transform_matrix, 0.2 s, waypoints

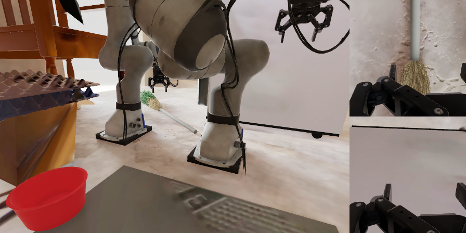R 140 -430 403, 47 1 -88, -2 100 0, 87. L 394 289 133, -9 -11 -99, -78 62 0, 88. Camera -666 -350 333, 86 43 -29, 44 -90 0
right matrix: -0.884 -0.024 0.467 0.140 -0.021 1.000 0.013 -0.430 -0.467 0.001 -0.884 0.403; gripper: 0.087
left matrix: -0.614 -0.784 -0.091 0.394 -0.776 0.620 -0.111 0.289 0.144 0.002 -0.990 0.133; gripper: 0.088

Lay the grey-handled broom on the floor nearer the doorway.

left matrix: -0.613 -0.785 -0.090 0.395 -0.777 0.620 -0.113 0.287 0.145 0.001 -0.989 0.122; gripper: 0.058
